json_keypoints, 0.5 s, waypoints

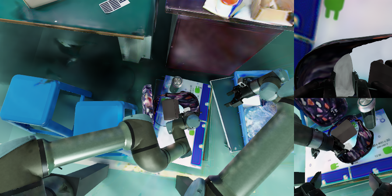R 554 -440 437, -26 49 -83, 87 -24 -42, 87. L 493 -266 177, 33 -6 -94, -21 97 -14, 32. Camera 230 1 1530, 24 3 -97, 14 -99 1
{"right": {"points": [585.3, -499.6, 536.6, 507.2, -427.3, 459.5, 600.9, -453.4, 414.6]}, "left": {"points": [454.1, -258.9, 289.7, 487.8, -240.9, 173.0, 498.9, -291.3, 180.1]}}

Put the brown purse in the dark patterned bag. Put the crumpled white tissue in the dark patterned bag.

{"right": {"points": [585.5, -499.6, 536.6, 507.3, -427.4, 459.6, 601.0, -453.3, 414.6]}, "left": {"points": [453.5, -258.2, 283.4, 490.6, -255.6, 168.9, 494.9, -275.2, 171.6]}}
